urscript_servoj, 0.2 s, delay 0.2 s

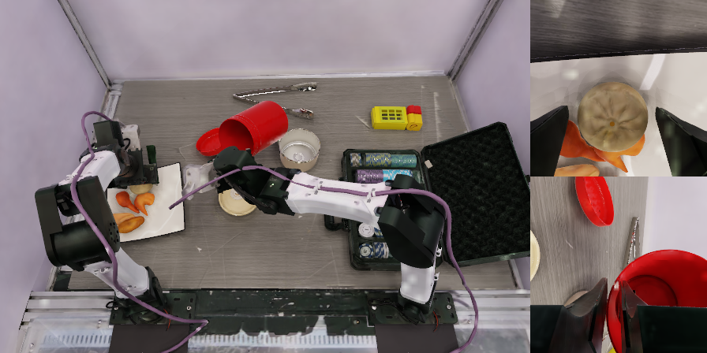R joints 63 108 81 -5 25 -58, 323 111 181, 72 50 -49, 55 1 83, 11. L joints 15 93 55 -24 4 7, 335 387 43, 46 5 -89, 11 -99 0, 81. Camera -178 8 943, 50 3 -86, 0 -100 -3
servoj([1.0982, 1.8773, 1.4075, -0.0935, 0.4343, -1.0089]) # right
rq_move(223) # right
servoj([0.2579, 1.6295, 0.9559, -0.4224, 0.0699, 0.1290]) # left
rq_move(18) # left

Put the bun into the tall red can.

rq_move(255) # right
servoj([0.2585, 1.6304, 0.9234, -0.3915, 0.0730, 0.1297]) # left
rq_move(19) # left
